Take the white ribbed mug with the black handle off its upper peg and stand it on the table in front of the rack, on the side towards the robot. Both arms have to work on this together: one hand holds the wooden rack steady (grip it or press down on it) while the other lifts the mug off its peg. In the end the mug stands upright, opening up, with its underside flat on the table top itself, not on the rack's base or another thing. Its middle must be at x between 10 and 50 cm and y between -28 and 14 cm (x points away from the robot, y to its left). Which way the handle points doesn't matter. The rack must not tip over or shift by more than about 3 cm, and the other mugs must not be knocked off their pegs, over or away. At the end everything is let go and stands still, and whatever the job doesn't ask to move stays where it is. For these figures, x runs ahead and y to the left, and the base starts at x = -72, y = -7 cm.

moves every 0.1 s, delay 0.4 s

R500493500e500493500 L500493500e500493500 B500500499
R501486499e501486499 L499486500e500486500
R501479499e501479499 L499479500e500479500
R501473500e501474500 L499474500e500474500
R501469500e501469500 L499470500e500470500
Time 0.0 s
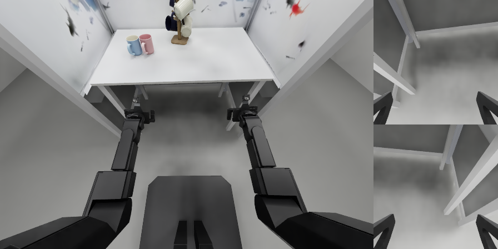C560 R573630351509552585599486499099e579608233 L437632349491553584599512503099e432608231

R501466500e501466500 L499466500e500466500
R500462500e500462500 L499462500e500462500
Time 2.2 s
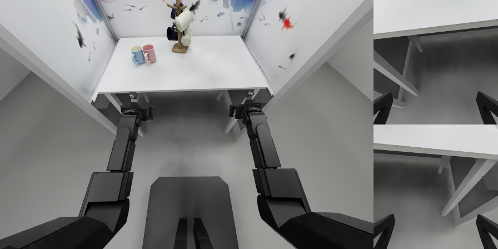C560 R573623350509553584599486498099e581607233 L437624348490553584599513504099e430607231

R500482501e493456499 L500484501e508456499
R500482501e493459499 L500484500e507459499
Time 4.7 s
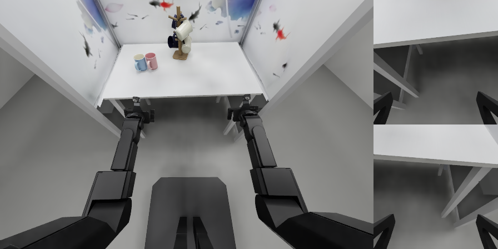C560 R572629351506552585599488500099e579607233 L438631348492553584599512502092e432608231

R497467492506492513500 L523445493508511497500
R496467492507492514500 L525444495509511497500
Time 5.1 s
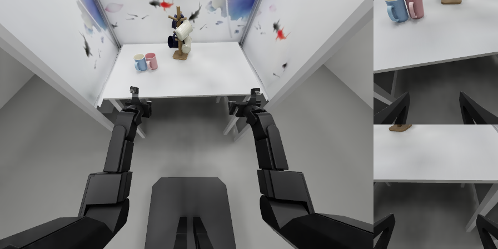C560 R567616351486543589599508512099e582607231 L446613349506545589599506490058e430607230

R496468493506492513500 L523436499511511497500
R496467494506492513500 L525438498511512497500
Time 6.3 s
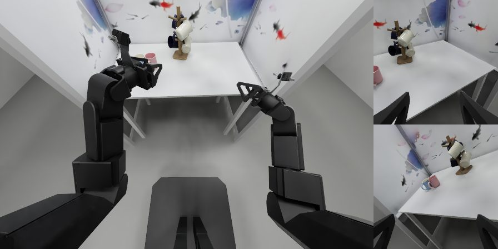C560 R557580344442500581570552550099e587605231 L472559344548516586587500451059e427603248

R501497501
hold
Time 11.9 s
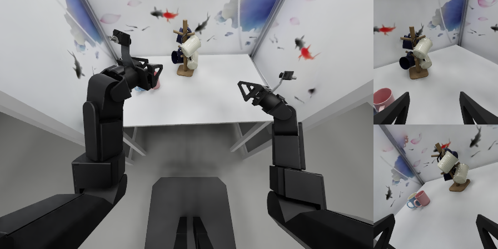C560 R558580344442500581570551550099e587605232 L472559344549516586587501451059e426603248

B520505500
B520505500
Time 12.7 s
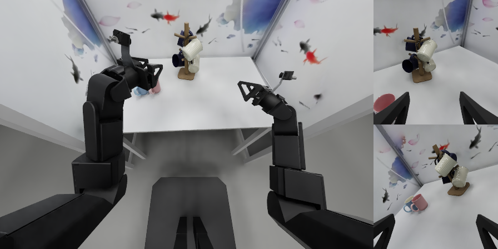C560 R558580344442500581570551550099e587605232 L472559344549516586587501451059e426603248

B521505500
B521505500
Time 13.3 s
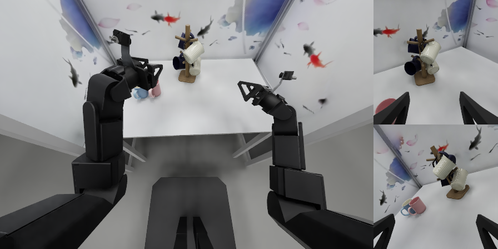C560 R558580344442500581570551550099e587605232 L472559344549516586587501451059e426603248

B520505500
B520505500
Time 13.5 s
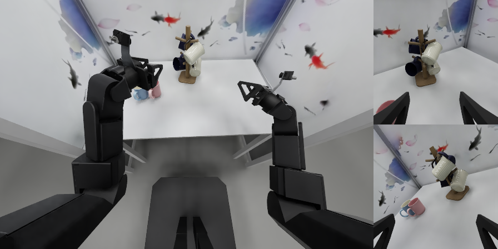C560 R558580344442500581570551550099e587605232 L472559344549516586587501451059e426603248

B520505500
B520506500
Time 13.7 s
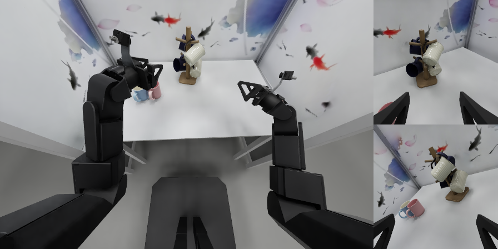C560 R558580344442500581570551550099e587605232 L472559344549516586587501451059e426603248

B520506500
B520506500
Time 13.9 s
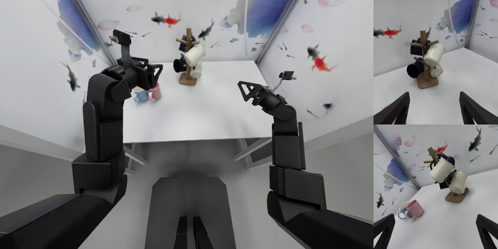C560 R558580344442500581570551550099e587605232 L472559344549516586587501451059e426603248

B520505500
B520505500
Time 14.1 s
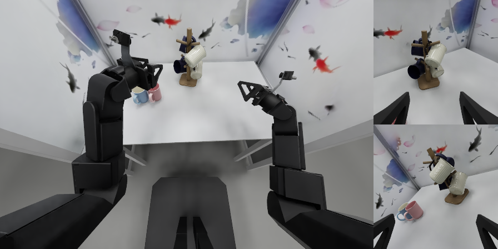C560 R558580344442500581570551550099e587605232 L472559344549516586587501451059e426603248

B520505500
B520505500
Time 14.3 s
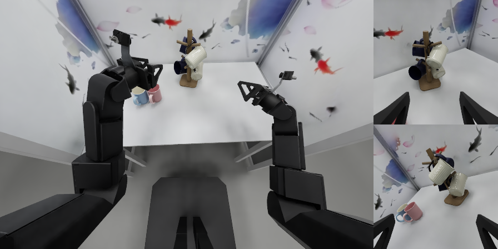C560 R558580344442500581570551550099e587605232 L472559344549516586587501451059e426603248

B520505500
B520505500
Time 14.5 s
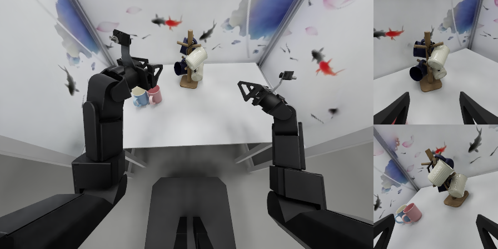C560 R558580344442500581570551550099e587605232 L472559344549516586587501451059e426603248

B520505500
B521505500
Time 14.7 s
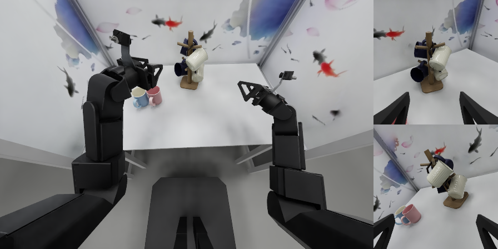C560 R558580344442500581570551550099e587605232 L472559344549516586587501451059e426603248

B521505500
B521505500
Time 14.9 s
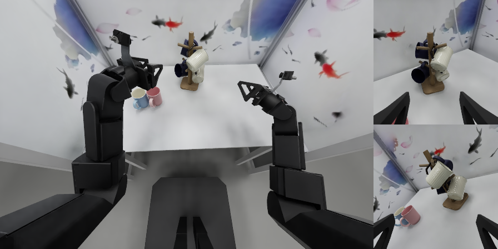C560 R558580344442500581570551550099e587605232 L472559344549516586587501451059e426603248

B520505500
B520505500
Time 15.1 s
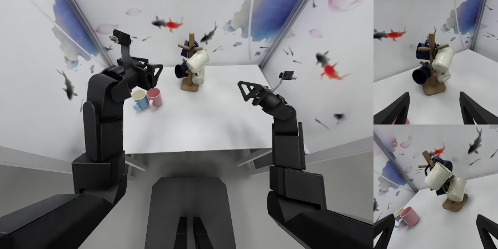C560 R558580344442500581570551550099e587605232 L472559344549516586587501451059e426603248

B520505500
B520505500
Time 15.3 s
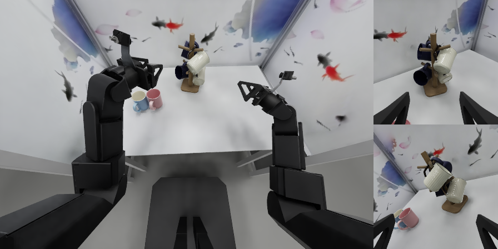C560 R558580344442500581570551550099e587605232 L472559344549516586587501451059e426603248

B520505500
B520505500
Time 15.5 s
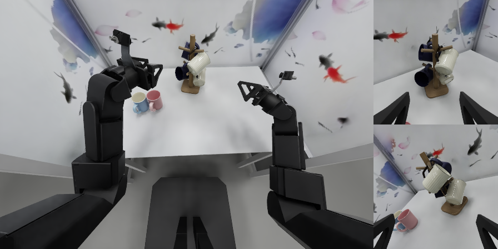C560 R558580344442500581570551550099e587605232 L472559344549516586587501451059e426603248

B520505500
B520505500
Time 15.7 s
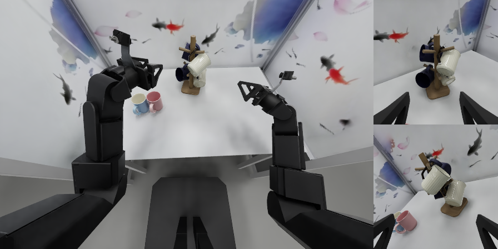C560 R558580344442500581570551550099e587605232 L472559344549516586587501451059e426603248

B520505500
B520505500
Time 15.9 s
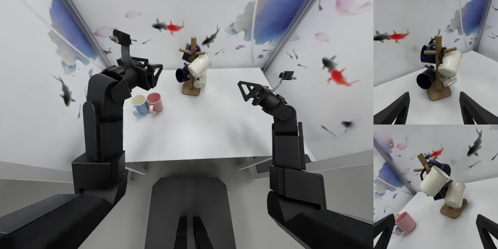C560 R558580344442500581570551550099e587605232 L472559344549516586587501451059e426603248

B520505500
B515504500
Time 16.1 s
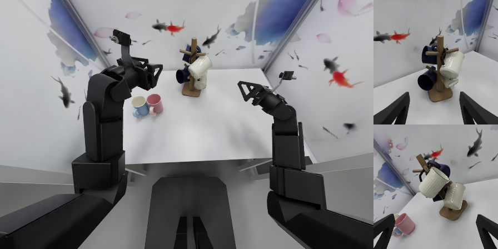C560 R558580344442500581570551550099e587605232 L472559344549516586587501451059e426603248

B511503500
B506503500
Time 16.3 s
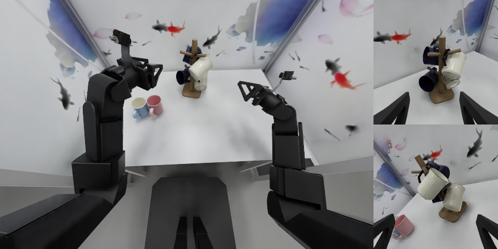C560 R558580344442500581570551550099e587605232 L472559344549516586587501451059e426603248

hold
hold
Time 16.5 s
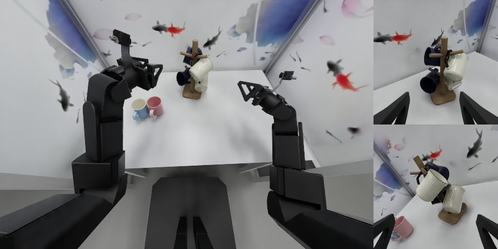C560 R558580344442500581570551550099e587605232 L472559344549516586587501451059e426603248

hold
hold
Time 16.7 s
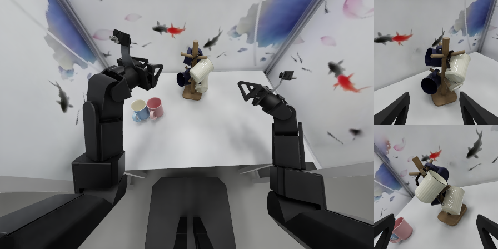C560 R558580344442500581570551550099e587605232 L472559344549516586587501451059e426603248

R491503508495498503500 L509499512497503502500
R482505516490496506500 L518499524495506503500
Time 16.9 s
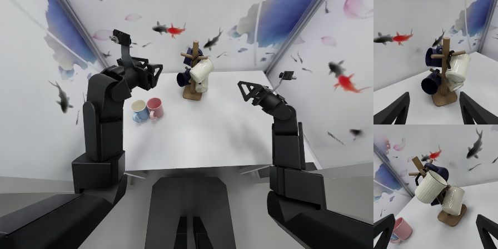C560 R558580344442500581570551550099e587605232 L472559344549516586587501451059e426603248

R482501514493496506500 L517495525497505502500
R479504514492496506500 L516495526497504503500
R478511516487495508500 L522499527495506503500
R481505514492496506500 L519496524496505502500
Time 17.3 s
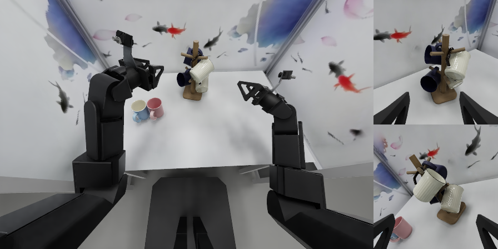C560 R557580346441503581569554548099e587605234 L474560345550520584586501449059e426602251

R480504515492496506500 L518493525496505502500
R479510517487495507500 L522497527495506503500
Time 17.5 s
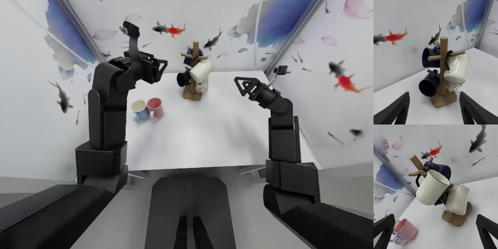C560 R554580348439505579566558547099e585605238 L477559350552523582584502446059e426599257

R480506515492496506500 L519495524497505502500
R479504514492496506500 L519495524496505502500
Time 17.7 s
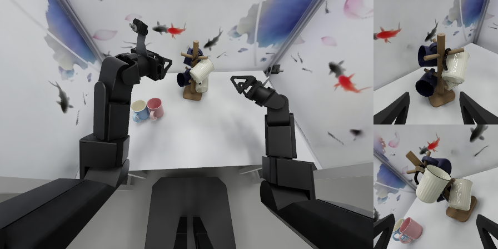C560 R551582351437508578563564544099e584605240 L480560353554527580583502444059e427598261

R478510515487495508500 L521499527494506504500
R480506514492496506500 L519495524496505502500
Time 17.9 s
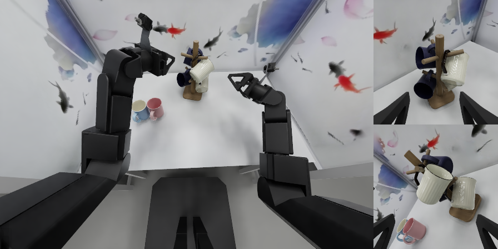C560 R548582354435511575559570540099e582604245 L483560358556531577580502440059e428595268

R480504514493496506500 L518494523496504502500
R482509513490496506500 L518498522495505503500
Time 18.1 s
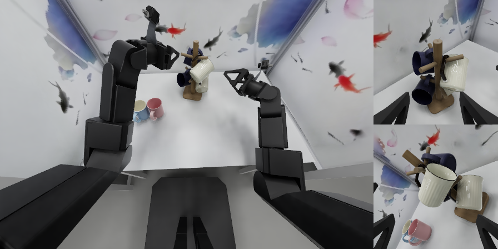C560 R544583357433513573555574538099e580604249 L487559363558534574578503438059e429591274

R480508514490496506500 L520497524496505502500
R485503508494497504500 L512493516498503501500
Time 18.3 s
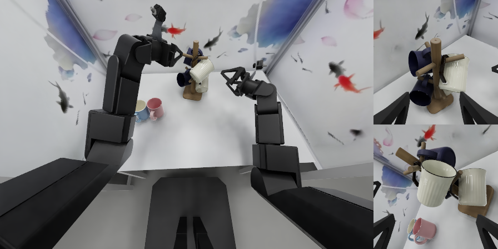C560 R542584359431515571551579533099e579604252 L490560366559538571576502435059e430589277

R488505506495498503500 L510498512497502501500
R489506506495498503500 L511497511498503501500
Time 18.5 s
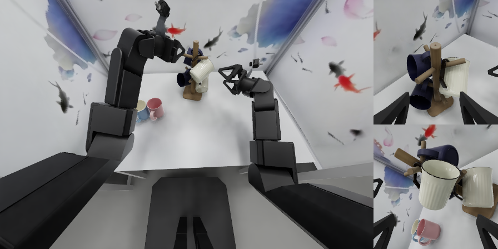C560 R539584361429515569548582532099e577603255 L492559370560540569575502433059e431586281

R487504507495497503500 L512494512498503501500
R488503506496497503500 L510493511
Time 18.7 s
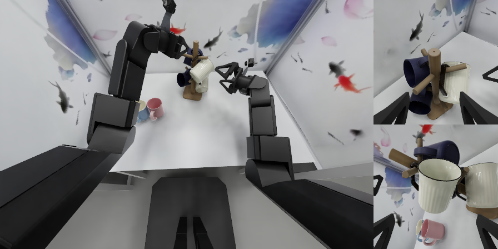C560 R536585364427517566544586527099e575602259 L496559374562544565572502431059e433582286

R490504505496498503500 L509495509499502500500
R490505504496498503500 L509496507499503501500
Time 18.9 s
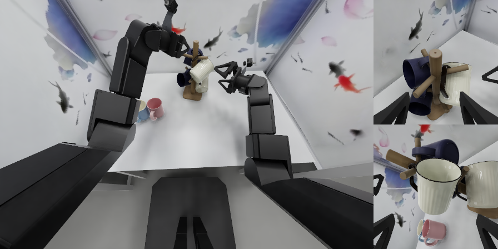C560 R534586366426518565542587524099e574601260 L497560377562546564571501430059e434580289

R490504503496498502500 L509494508
R490503504496498502500 L509492509499502500500
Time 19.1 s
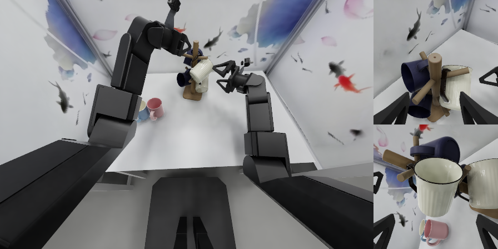C560 R533586367425518563541588523099e573601262 L498560378563547562570501429059e434578290

R491502503497498502500 L509493507
R492502501 L506494504
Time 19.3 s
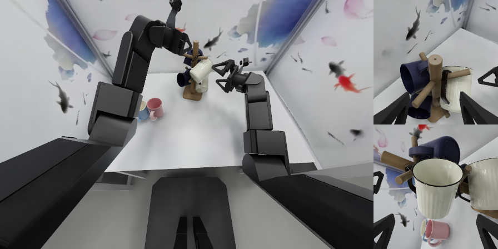C560 R532586368424518562539590521099e572600263 L499560380563548561569501428059e435577292

R494503500 L504495502
R494502500 L504495501
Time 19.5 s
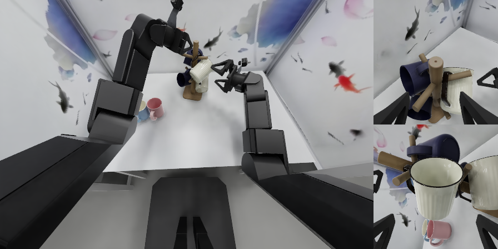C560 R531587369423519562538590519099e572600264 L500560381563549560569501427059e435575293

R494502500 L504495501
R494502499 L504494501
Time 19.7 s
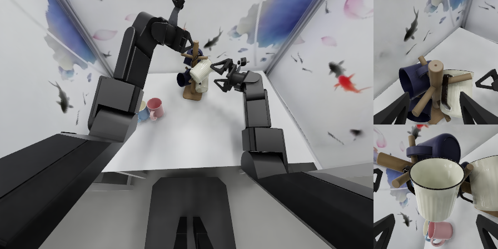C560 R530587369423519561537591519099e571600265 L501560382564550559568500427059e436574294

R496501500 L504494501
L502495501
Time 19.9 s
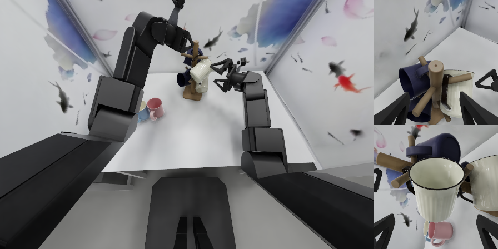C560 R530587369423519561537591518099e571600265 L501560382564550559568500427059e436574294

hold
hold
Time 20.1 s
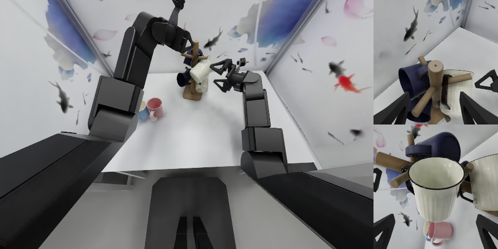C560 R529587369423519560537591518099e571600265 L501560382564550559568500427059e436574294

hold
hold
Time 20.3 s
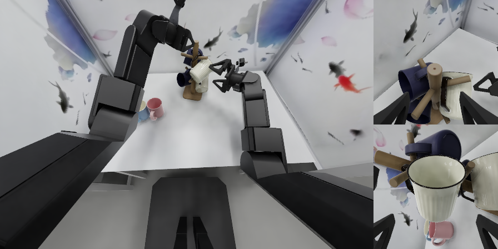C560 R529587369422519560536591518099e571600265 L502559382564549559568500426059e437574295

R491502507 L506504506
R482504515 L512510511500501501500
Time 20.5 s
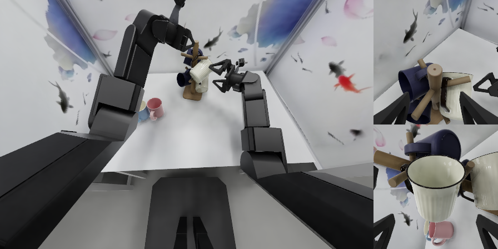C560 R529587369422519560536591518099e571600265 L502559382564549559568500426059e437573295

R477505518 L514513512
R481506515 L511512511
R488508511 L508510509
R494507506 L504507506
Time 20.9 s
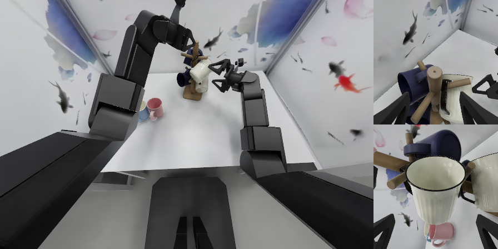C560 R528588370422519560536592518099e571599266 L503559383565548559567500426059e437573295

R494505505 L504505504
R494503506 L503504505
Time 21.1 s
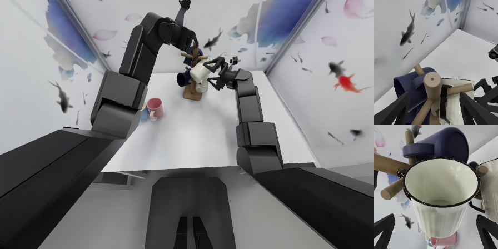C560 R522588375422518559535592518099e567598270 L507562386565549558566500425059e439571297

R493502506 L504504505
R494502505e504495505 L504504504
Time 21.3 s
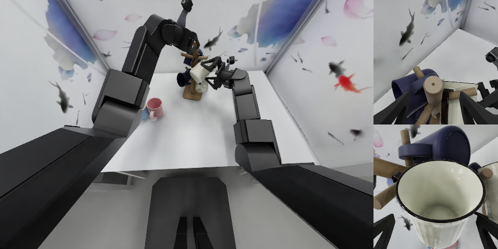C560 R520589376422518559535592518099e566597272 L508563387565549558567500425059e440570298

R495503505e506496505 L503504504
R496504504 L503503504
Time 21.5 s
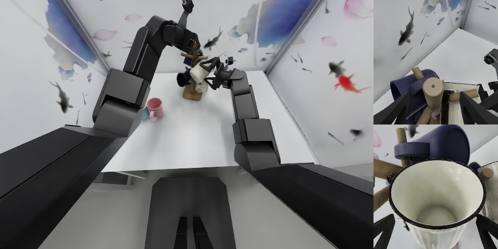C560 R518590377422518559535592518099e566596272 L509564388565549558567500425059e441570298

R502504506 L503503504
R503503504 L502502502
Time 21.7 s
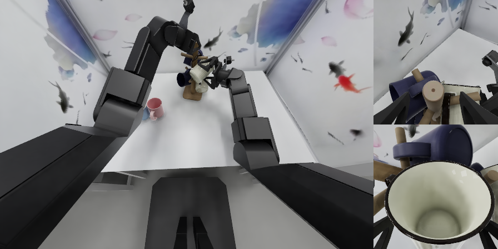C560 R516590378422518560535592518099e565596274 L510565389565549558567500425059e441570299

R503502502 L501502501
R503501501
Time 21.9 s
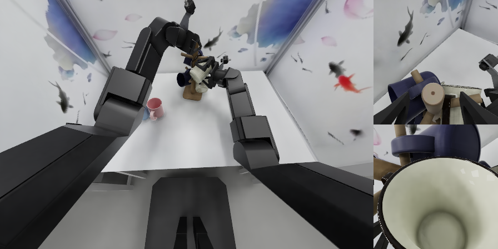C560 R513590379421518559535592518099e565595275 L510565390565549558567500425059e442569299

R503500501
R503500501
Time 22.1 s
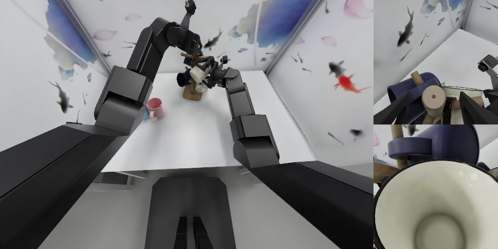C560 R513590380421518559535592518099e565595275 L511566390565549558567500425059e442569300

R503500501
R503500501
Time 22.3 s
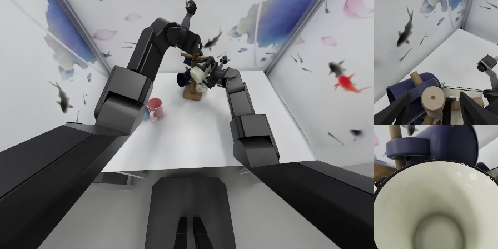C560 R513591380421519559535592518099e565594276 L511566390565550558567500425059e443569300

R502500500
hold
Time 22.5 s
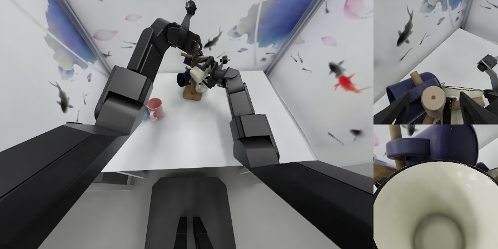C560 R513591380421518559535592518099e565594276 L511566390565550558567500425059e443569300

hold
R500500500500500501460 L500499500500500500460
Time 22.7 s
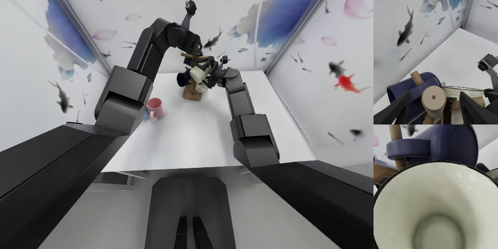C560 R514590380422519559535592518099e565594276 L511566390565550558567500426059e443569300

R500500500500500501460 L500499500500500500460
R501501500500500500460 L500499500500500500460
